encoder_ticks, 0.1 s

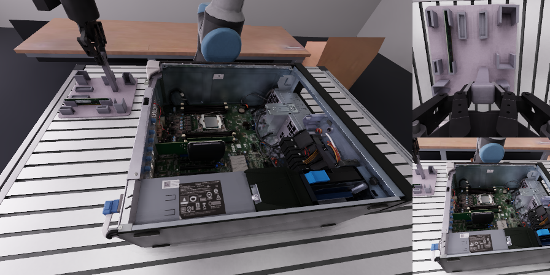R joints -235 -96 133 -127 -90 0, 325 -225 135, 1 0 -100, -81 -59 0, 26. Camera 631 313 414, -57 -26 -78, -50 87 7
-621,958,3558,601,1025,2043,26

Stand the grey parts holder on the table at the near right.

-623,961,3561,597,1025,2042,0
